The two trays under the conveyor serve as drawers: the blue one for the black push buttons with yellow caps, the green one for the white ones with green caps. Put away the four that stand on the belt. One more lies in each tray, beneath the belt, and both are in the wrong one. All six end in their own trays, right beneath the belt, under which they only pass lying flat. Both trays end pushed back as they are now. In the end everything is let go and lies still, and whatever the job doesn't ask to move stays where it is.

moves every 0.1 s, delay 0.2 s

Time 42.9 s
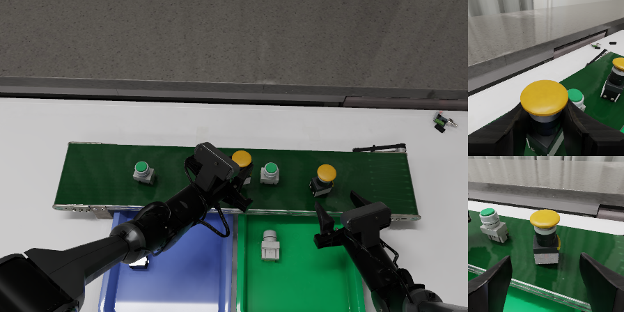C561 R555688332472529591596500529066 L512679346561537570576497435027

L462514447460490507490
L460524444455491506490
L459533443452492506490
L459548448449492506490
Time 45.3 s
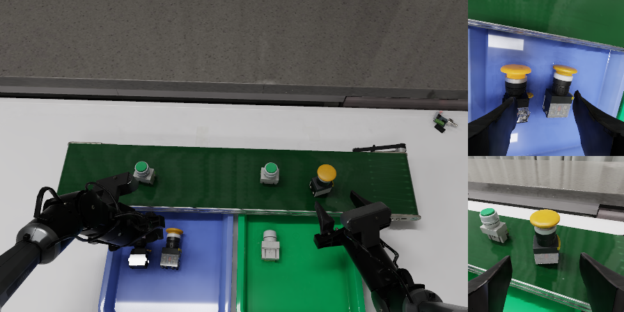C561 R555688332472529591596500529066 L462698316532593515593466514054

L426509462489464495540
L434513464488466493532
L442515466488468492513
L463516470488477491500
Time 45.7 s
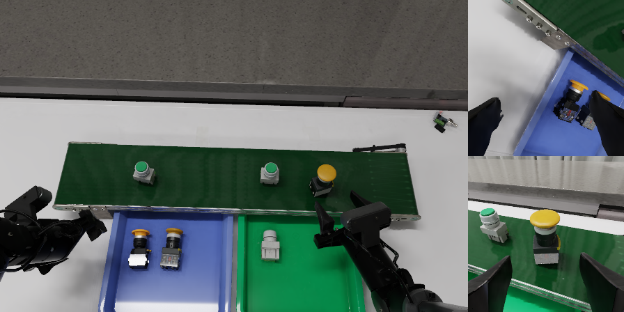C561 R555688332472529591596500529066 L433693312522591534578463550091

L481517474488485490500
L499517479488495489500
L510517481488500489500
L516517483488502489500
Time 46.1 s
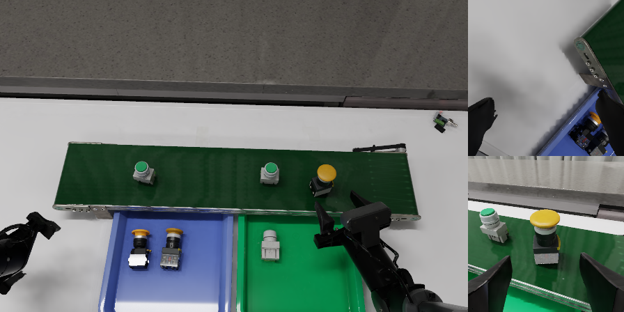C561 R555688332472529591596500529066 L416693309511591540560462570099

L518517484488503489500
L518517484488503489500
L518517484488503489500
L516515486490503490500
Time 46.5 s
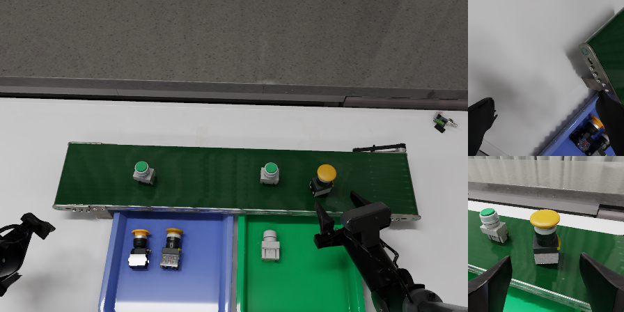C561 R555688332472529591596500529066 L415693308511591540559462571099

L513511488492502493500
L509507491495502495500
L506503494497501497500
L503502497
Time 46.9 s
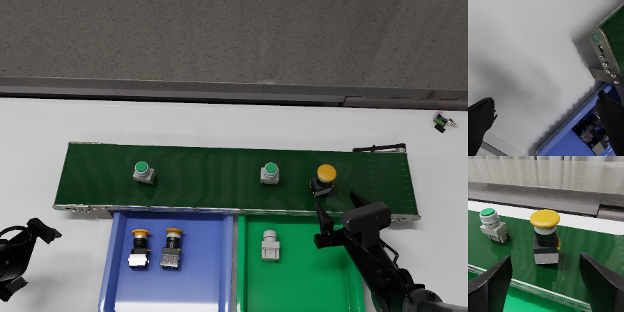C561 R555688332472529591596500529066 L417696306517593533558463573099

hold
hold
hold
hold
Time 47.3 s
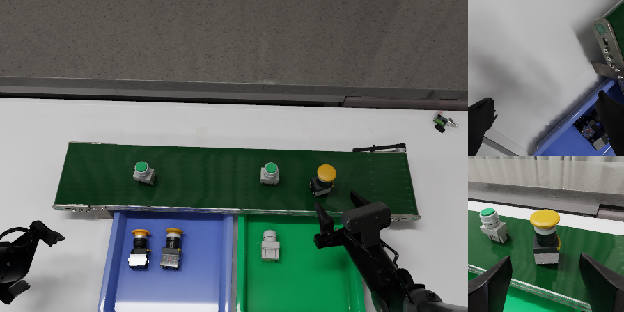C561 R555688332472529591596500530066 L418697305519593531557464573099

R499502504499499500500
R498504507
R495509517499496500500
R492512527499494500500
R489511533501495501500
R489509535502497501500
R491504528503499501500
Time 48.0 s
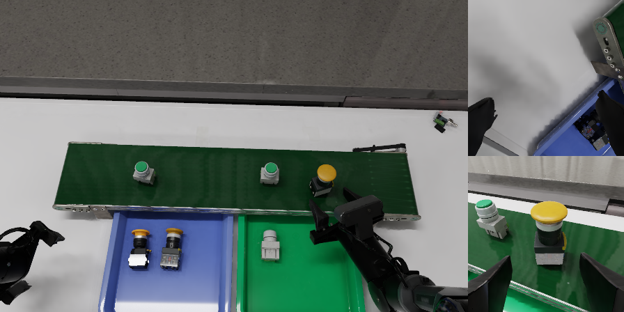C561 R553693337467533589594500535066 L418697304519593531557464573099

R493499522503500501500
R497494514504501501500
R499492510504501501500
R501490507504501501460
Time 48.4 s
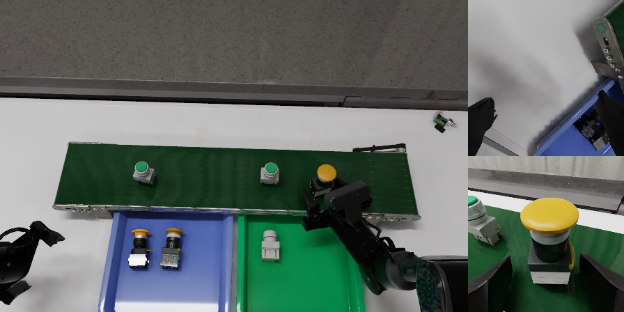C561 R550697344465534587593501537066 L418697304519593531557464573099

R501488507504501500460
R501482506506501501460
R501475506508501501464
R501469506509501501464
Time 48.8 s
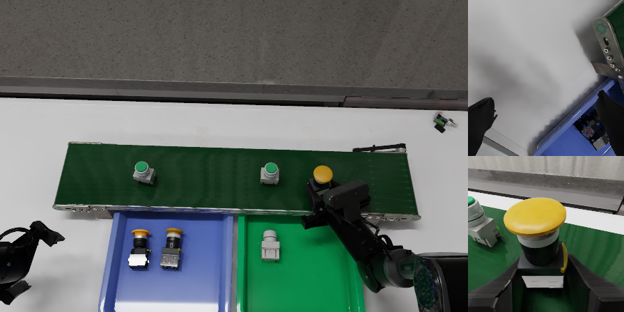C561 R550698345465534588593501536037 L418697304519593531557464573099

R501465506510501501464
R501472505509501501490
R501480505506501501490
R501484504505501501490
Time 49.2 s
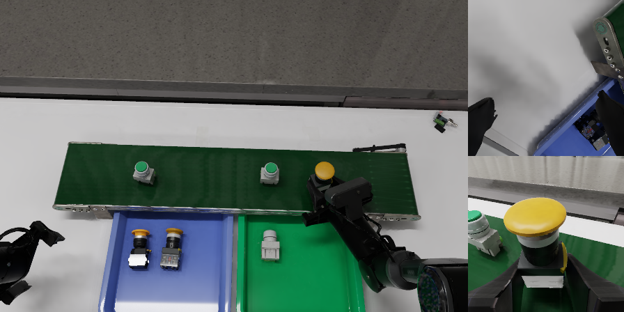C561 R550693345465529589593500536037 L418697304519593531557464573099

R501485504505501501490
R501485504505501501490
R501485504505501501490
R501487504504501500490
R500491503503500500490
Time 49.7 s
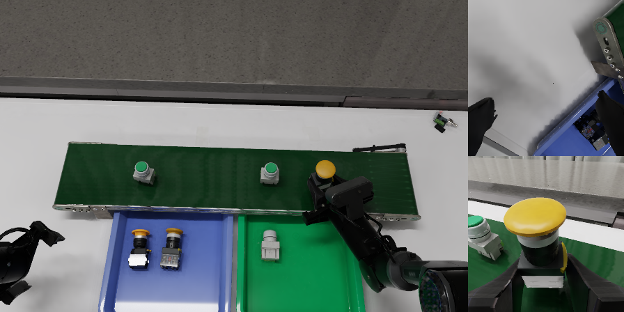C561 R550691346465528590593499536037 L418697304519593531557464573099

R500494503
R500497502
hold
hold
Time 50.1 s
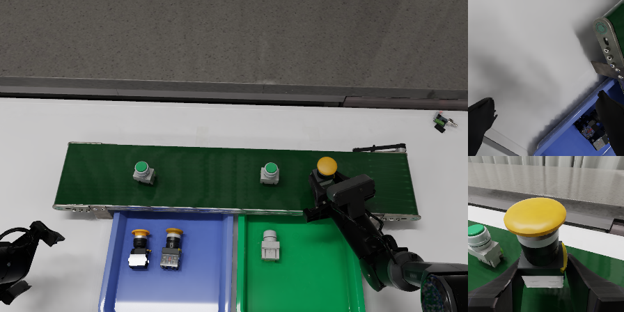C561 R550689347466525591593498536037 L418697304519593531557464573099

hold
hold
R500501499498501500490
R500501499497501500490
R500502496493503500490
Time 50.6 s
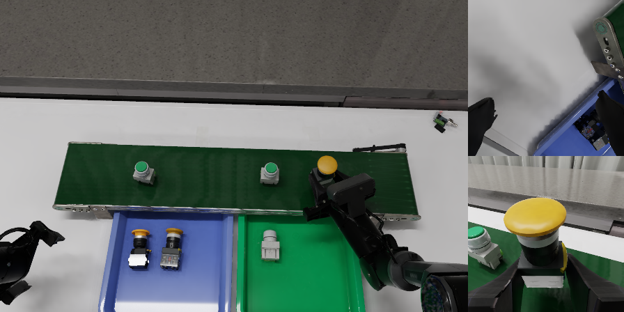C561 R550688347466525591593498536037 L418697304519593531557464573099

R500504493489504500490
R492504485484505501490
R486506479479505502490
R472507470475502502490
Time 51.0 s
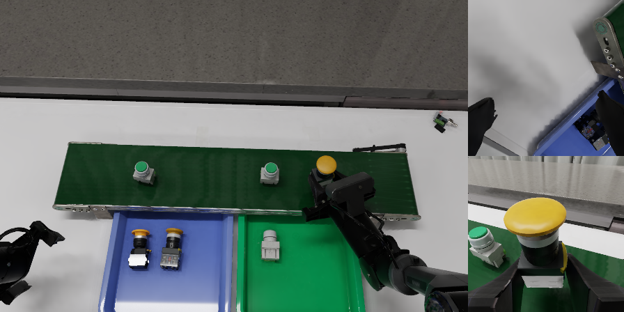C561 R549687345467530590594500534037 L418697304519593531557464573099

R463509464473500502490
R454510459471498502490
R451511456470497502490
R450514456468498500490
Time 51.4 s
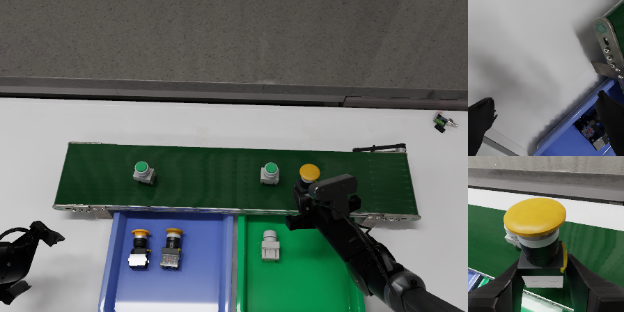C561 R539687336467549580594510533037 L418697304519593531557464573099

R450516455466498497490
R450524456462500493490
R451532456460501489490
R453545456457503483490
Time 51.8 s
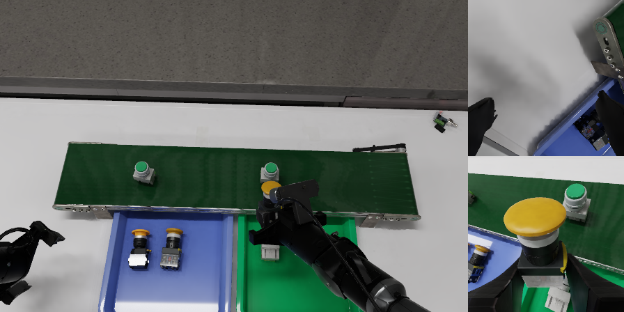C561 R520687324462570560592523532037 L418697304519593531557464573099

R456553455455503478490
R466556460456506475490
R475556463457508474490
R491549472462511476490
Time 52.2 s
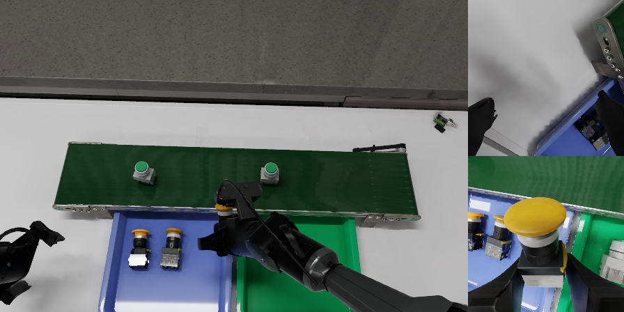C561 R501697314472592527595523520037 L418697304519593531557464573099

R503540481467511478490
R512527485475509482490
R517517487480507485490
R519509485485504488490
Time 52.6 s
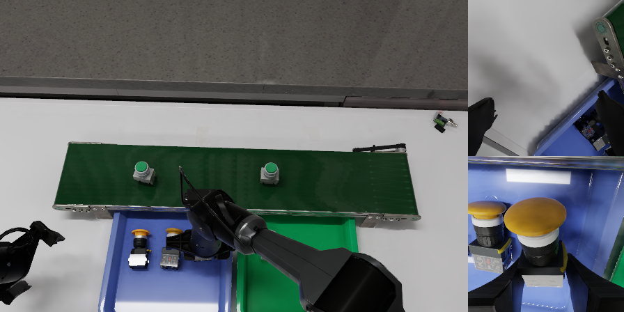C561 R491712310490599496599510504037 L418697304519593531557464573099

R519505483487502490490
R519500482490500491515
R518497482491500492515
R519493485494499491513
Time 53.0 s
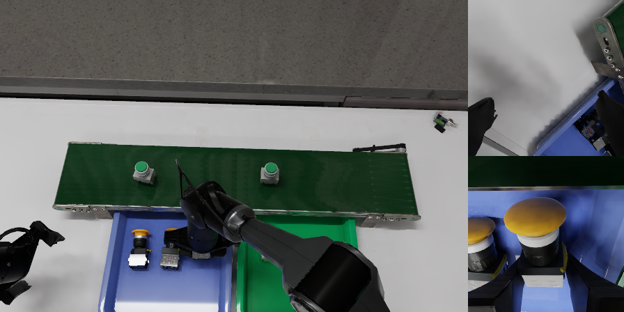C561 R491716312493599489600506498038 L418697304519593531557464573099

R519490487498499490500
R518480494507498486500
R517472500516497483500
R508460507526497483500
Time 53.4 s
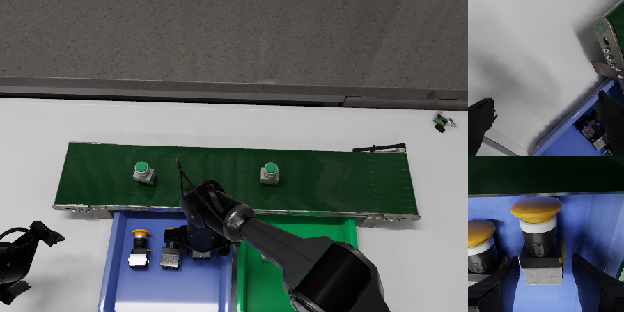C561 R491715313495600492600505497051 L418697304519593531557464573099

R502452513533498484500
R491448518538500487500
R483448522540502490500
R479456526541504492516
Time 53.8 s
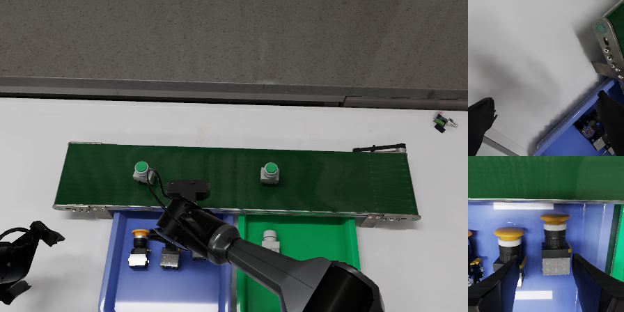C561 R486703318503597524600497502051 L418697304519593531557464573099

R478464529542505493516
R479476531542505493508
R478481534543506494500
R478483533540505497500
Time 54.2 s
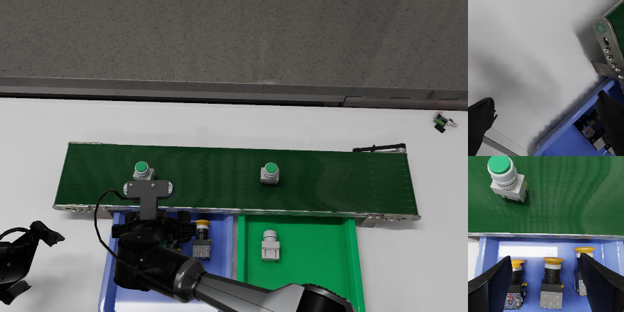C561 R471692325501579562600497501066 L418697304519593531557464573099

R478481532539504500500
R488478525531504500500
R496474520526504500500
R506471514519505498500
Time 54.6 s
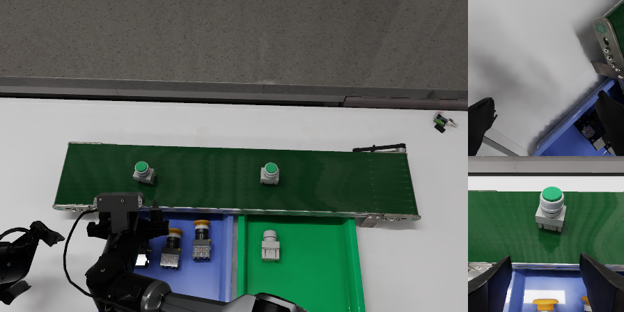C561 R458695333498554584600500502066 L418697304519593531557464573099

R511479509514506495500
R514485504511506493500
R514487501510506492500
R514487500510506492500
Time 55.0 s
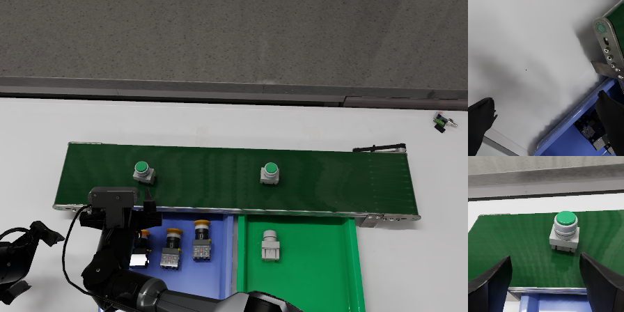C561 R455691338495544589600506502066 L418697304519593531557464573099

R515487500510506492500
R514489500509506493500
R513492499508506494500
R511495497505505495500
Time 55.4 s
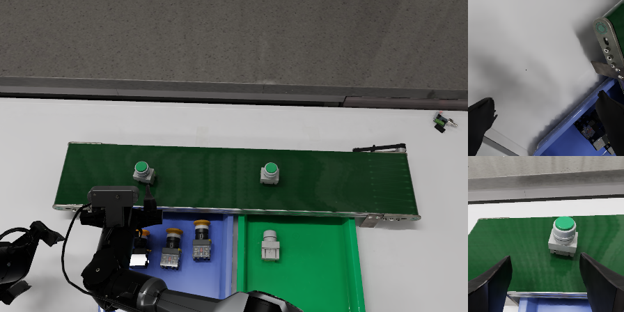C561 R456689339497542591600504502066 L418697304519593531557464573099

R508499496503504496500
R504502494501502497500
R501503494
R498504494
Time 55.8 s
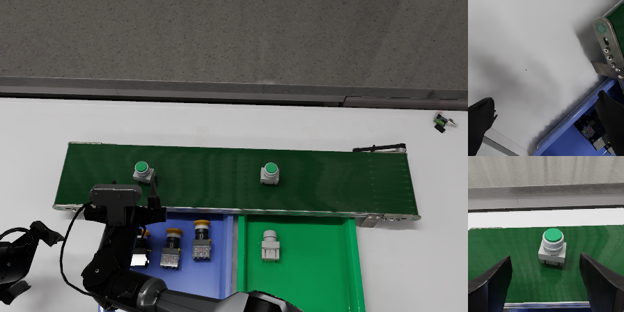C561 R459686340502537593600501497066 L418697304519593531557464573099

R497503494
R496503494
R496503494
R497506497501499499500
R498509500502499499500
R500517509504500498500
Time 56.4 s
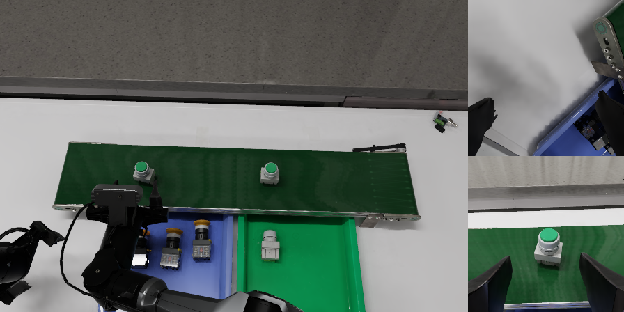C561 R460686340504536593600500496066 L418697304519593531557464573099

R502525518505501497500
R500500500500500500500
R500500500
R497496500
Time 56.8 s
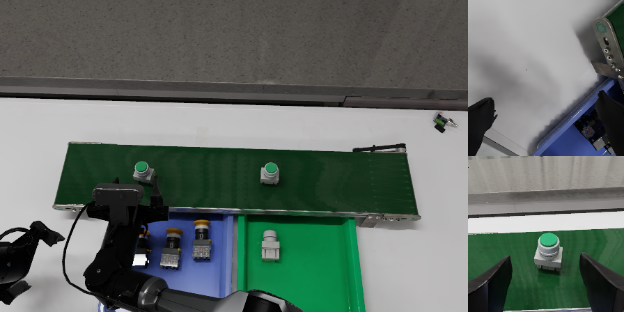C561 R461687341504534594600501496066 L418697304519593531557464573099

R496493502
R497493502
R498494502
R498493503
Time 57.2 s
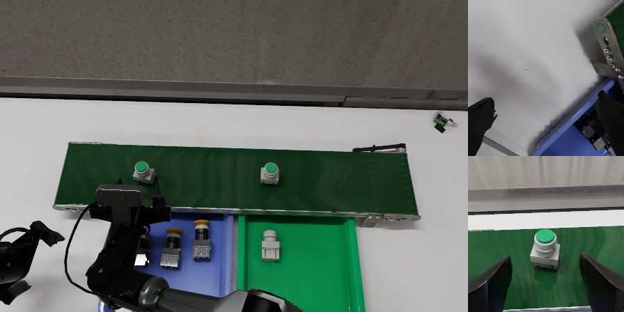C561 R461688341504534594600500495066 L418697304519593531557464573099

R498493504
R499492504
R499491504
R500491505
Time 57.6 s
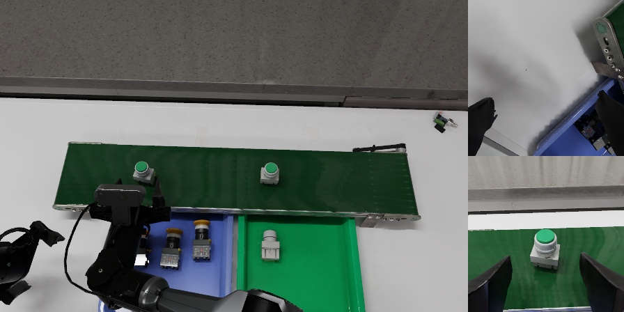C561 R461688341504534594600499496066 L418697304519593531557464573099

R500491506
R501490506
R501489507
R501490507
R502490507
R502494511498501503500
R501499515494502503500
R501507527490503503500
R503517538487503502500
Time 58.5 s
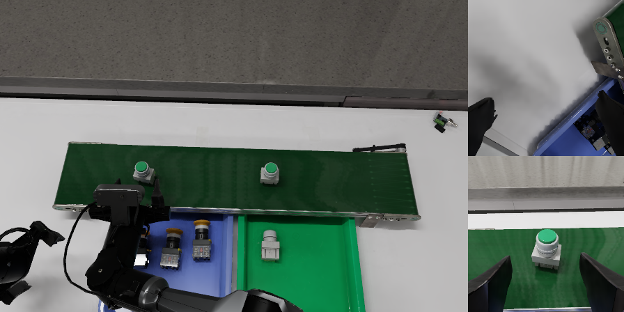C561 R460687342504535594600499497066 L418697304519593531557464573099

R505518537490502501500
R500500500500500500500
R500500500500500500500
R497491500
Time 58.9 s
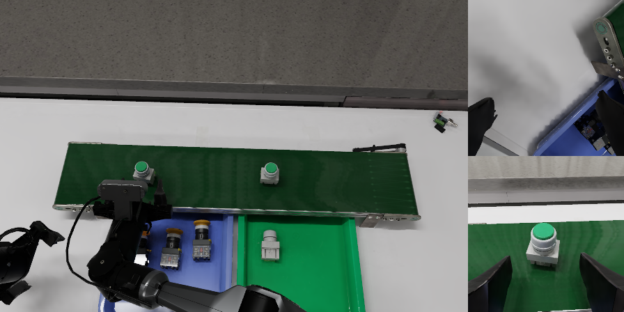C561 R462693343507540592600497494066 L418697304519593531557464573099

R493479500502498503500
R492469500502498504500
R494473501501498503500
R496476501501499504500
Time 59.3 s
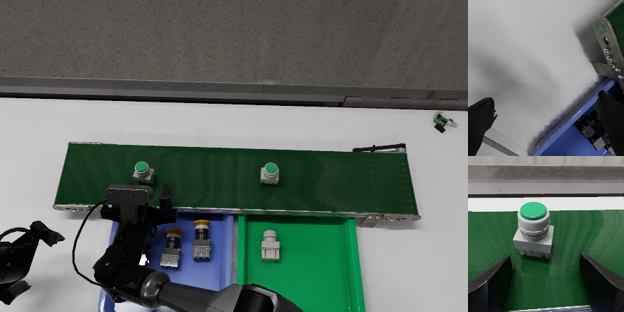C561 R464698344509540591600494493066 L418697304519593531557464573099

R497478501501499505500
R498478502501499505500
R498478503501499505500
R498478504501499505500
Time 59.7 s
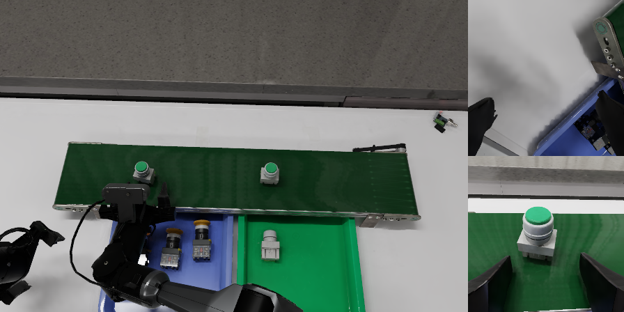C561 R463697344508540591600493494066 L418697304519593531557464573099

R499478505501500505500
R499478505501500505500
R500478506501500505500
R500476507500500505500
R499475508500500506500
R497472511499499507500
R497471513498500508500
R499472513498500508500
R502473517497501508500
R503475520496501507500
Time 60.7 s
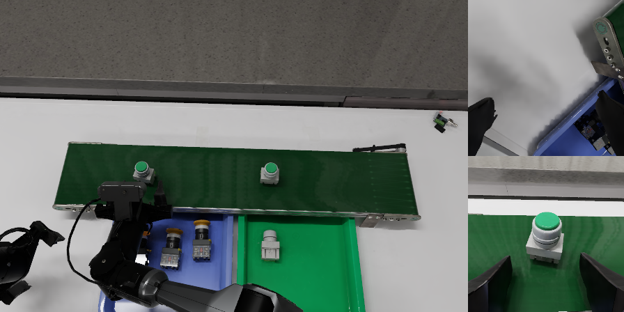C561 R461695344506541591600494496066 L418697304519593531557464573099

R505476524496501507500
R508478528496502507500
R510480529498503507500
R512481532499504508500
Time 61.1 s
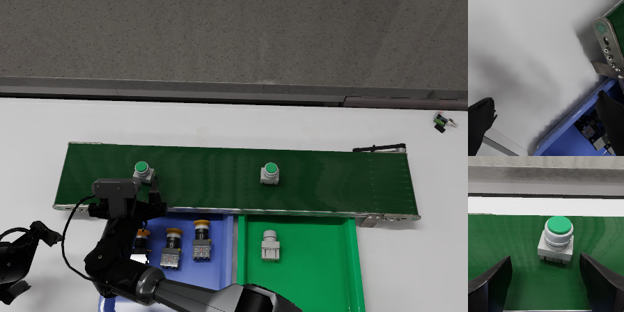C561 R458695344503544590600495499066 L418697304519593531557464573099

R513480531500504508500
R513478529500504508500
R512476527500504508500
R512475525500504507500
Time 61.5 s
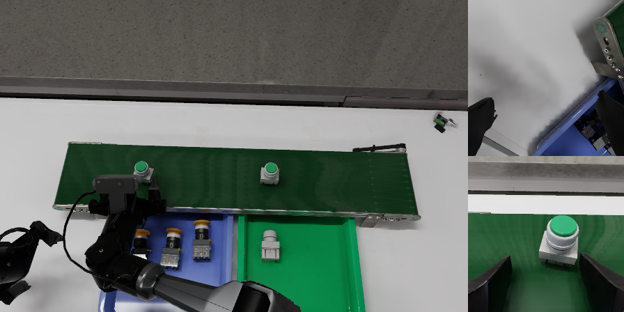C561 R458696346503546589600496498066 L418697304519593531557464573099

R512475524501503507500
R513475524501503507500
R514475524501504507500
R512477520501503506500
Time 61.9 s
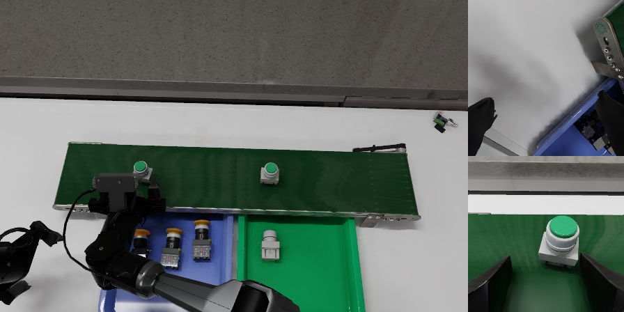C561 R457697347503546589600497498066 L418697304519593531557464573099

R507481513501502505500
R501488505500500503500
R498495500
R498499498
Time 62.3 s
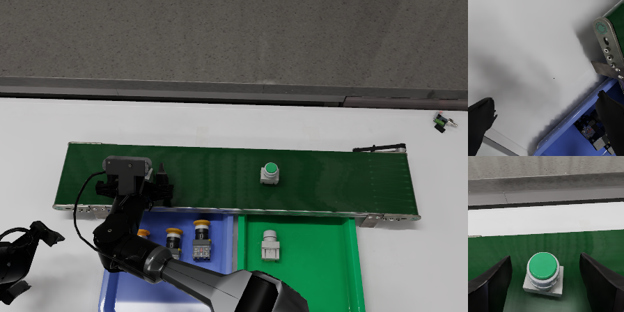C561 R461691353505546589600501494066 L418697304519593531557464573099

R498500499
hold
hold
hold
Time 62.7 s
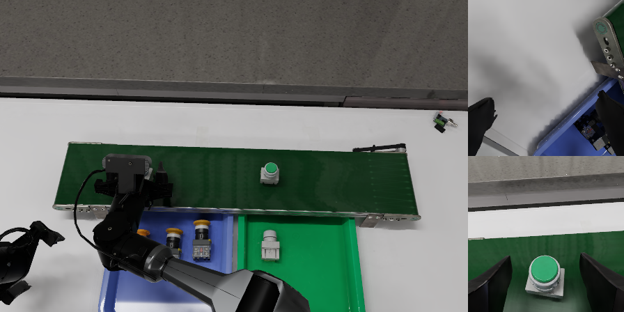C561 R461690353504546589600502495066 L418697304519593531557464573099

hold
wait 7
R501500498500502498500
R501499497500503495500
R503500498500504495500
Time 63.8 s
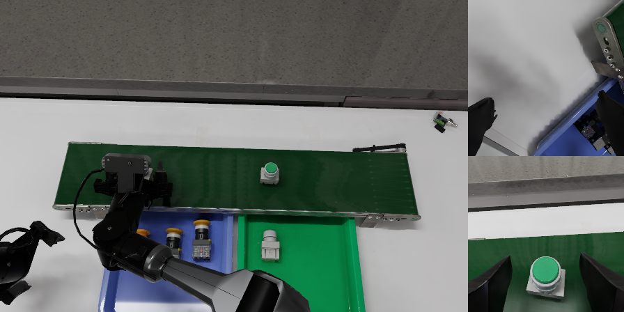C561 R461690353503546589600502495066 L418697304519593531557464573099

R504502498499503496500
R504503499499502498460
R503503499500501498460
R503502500500501499460
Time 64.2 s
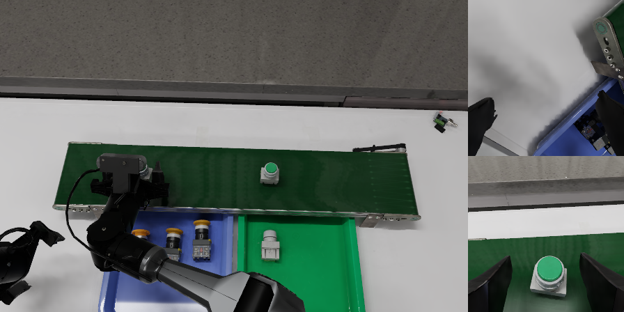C561 R460689352506546589600499493060 L418697304519593531557464573099

R503502500500501499467
R503502500500501499474
R503502500500501499474
R502502500500501499474
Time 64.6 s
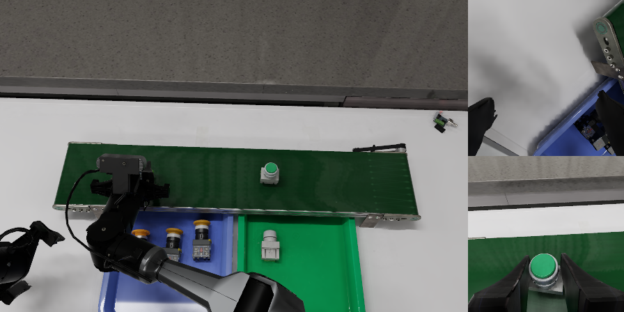C561 R460689352507546588600499493028 L418697304519593531557464573099

R502495500501501500490
R501488500501500502490
R500481500502500503490
R500475500502500505490
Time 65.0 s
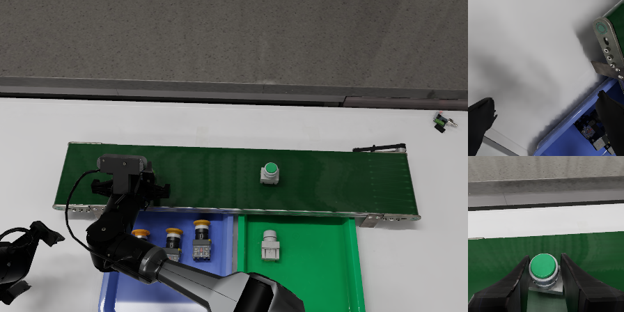C561 R461689352508546588600499492028 L418697304519593531557464573099

R499477500502500504490
R499482501502500503490
R499488501
R498489500
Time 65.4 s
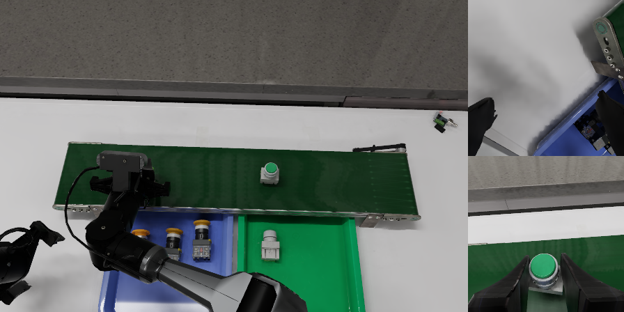C561 R461686352507545589600501492028 L418697304519593531557464573099

R498490500
R498490501
R498490501
R498492500
R499495500
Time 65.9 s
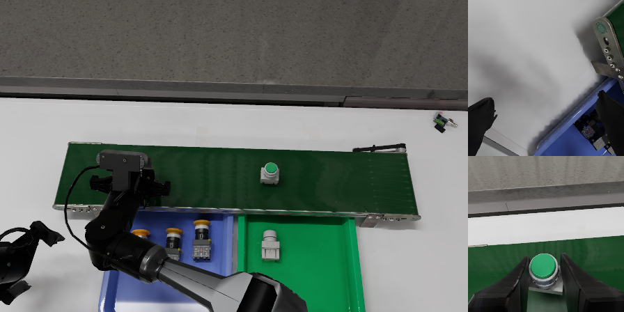C561 R461685352507545589600501491028 L418697304519593531557464573099

R500498500
hold
hold
hold
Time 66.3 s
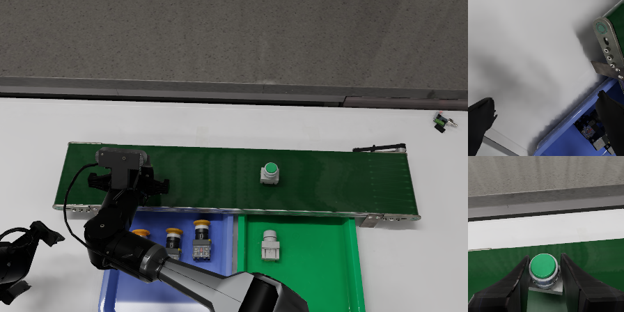C561 R461683352506545589600503492028 L418697304519593531557464573099

hold
hold
hold
hold
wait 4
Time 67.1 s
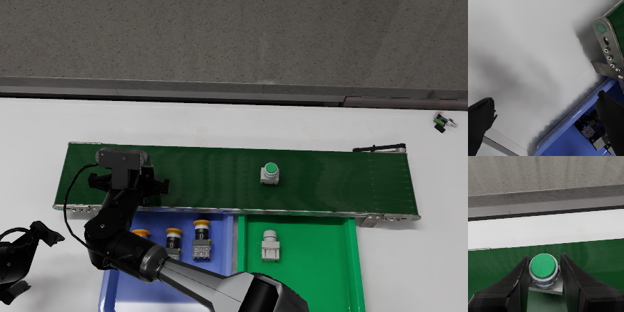C561 R461683352507545589600502492028 L418697304519593531557464573099

R504500496499499498490
R510500493497499496490
R523500483492498492490
R534501474487497488490
R551503465478495487490
R562505460472494486490
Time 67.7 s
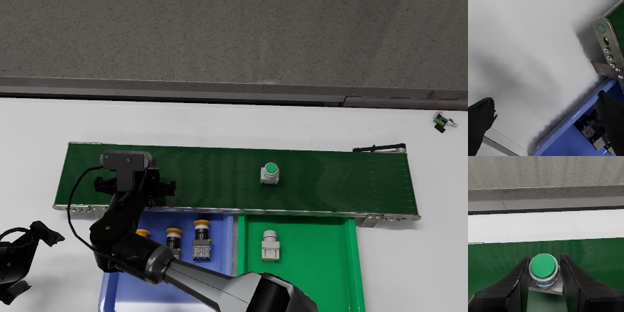C561 R466682349508548587600496494028 L418697304519593531557464573099

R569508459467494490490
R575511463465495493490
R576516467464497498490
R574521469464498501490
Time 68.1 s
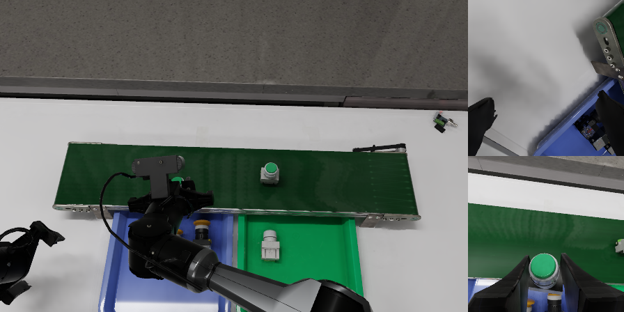C561 R485679335509569572599484503028 L418697304519593531557464573099

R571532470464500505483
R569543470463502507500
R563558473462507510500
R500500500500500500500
